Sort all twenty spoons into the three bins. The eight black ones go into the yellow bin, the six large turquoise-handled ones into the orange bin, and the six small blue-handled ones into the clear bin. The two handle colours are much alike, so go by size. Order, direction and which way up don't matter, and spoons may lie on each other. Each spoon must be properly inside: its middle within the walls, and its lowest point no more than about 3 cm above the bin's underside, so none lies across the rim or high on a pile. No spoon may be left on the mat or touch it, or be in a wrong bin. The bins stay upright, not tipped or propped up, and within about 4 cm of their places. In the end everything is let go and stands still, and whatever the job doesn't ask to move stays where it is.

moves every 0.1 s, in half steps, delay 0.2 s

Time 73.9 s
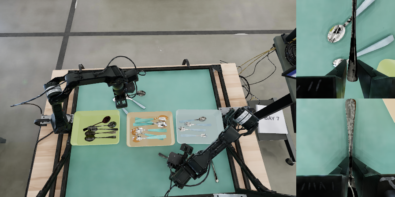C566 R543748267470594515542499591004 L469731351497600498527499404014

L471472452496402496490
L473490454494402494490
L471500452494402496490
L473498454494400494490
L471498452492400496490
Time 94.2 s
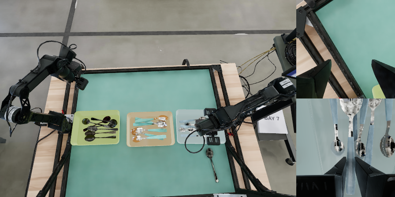C566 R588739306501600500502500600012 L408721367503599512590503456060

hold
hold
hold
hold
hold
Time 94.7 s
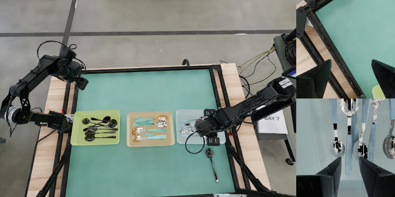C566 R589740307502600501503499600025 L408721367503599512590503456060

hold
hold
R500488500
R500476500
R498448494498494500500
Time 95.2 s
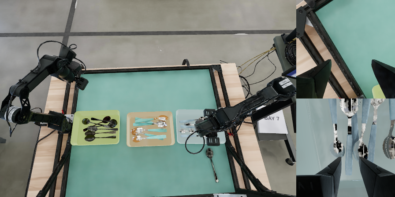C566 R589739307501600501503499600025 L408721367503599512590503456060

R501428490498486498500
R502442472492464494500
R502468458488444491500
R501488444482426491500
R501496440480416491500
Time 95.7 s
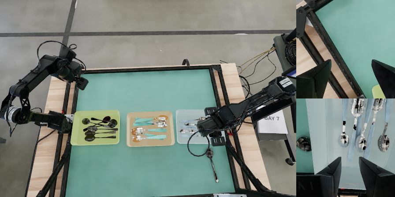C566 R589727303505600498487502599025 L408721367503599512590503456060

R502500438476414493500
R502500436474414495500
R502498434470414496506
R502498436468416498506
R502498436466418500500
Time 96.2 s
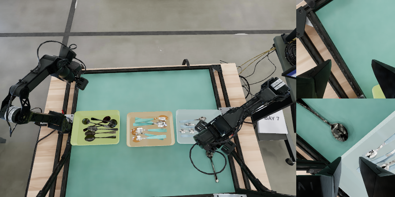C566 R589726286519597485421524557027 L408721367503599512590503456060

R502500438466418502500
R503516446468430504500
R503532452470440504500
R502530470482464503500
R501520486492482502500
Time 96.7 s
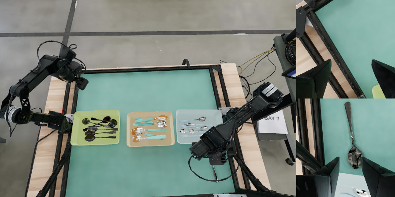C566 R590728273530592474405530496031 L408721367503599512590503456060

R500510496498494500500
R500504500
hold
hold
hold
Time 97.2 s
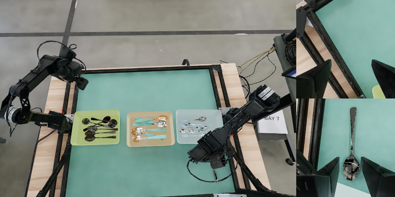C566 R590731270533590472406528481031 L408721367503599512590503456060

hold
R502510498
R502520494
R507538490
R509554488
R511554489
R511546489
